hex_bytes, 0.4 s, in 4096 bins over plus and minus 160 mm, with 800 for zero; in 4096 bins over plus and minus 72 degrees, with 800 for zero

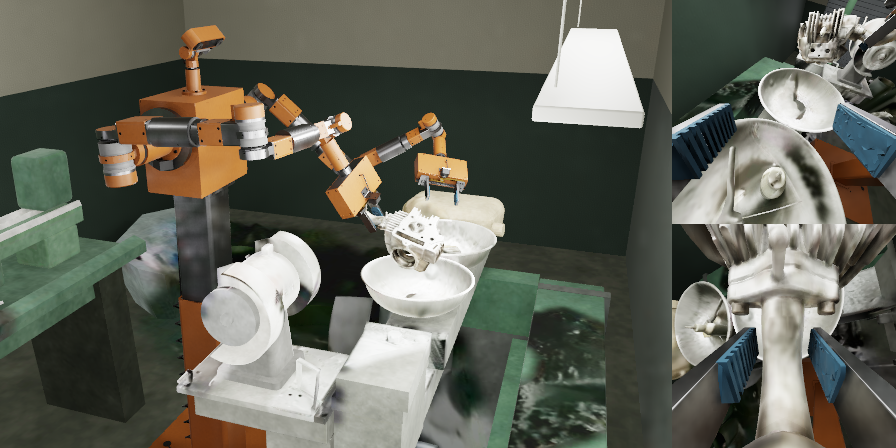R 105 624 1726, 50 86 7, -48 34 -81, 41. L 320 639 1984, -6 47 -88, -98 -18 -2, 81. Camera 880, 0 34 94, 100 0 0

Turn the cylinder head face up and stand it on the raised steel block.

9B9B487D760F8F9851FFF5D061A5698E571C8762F0
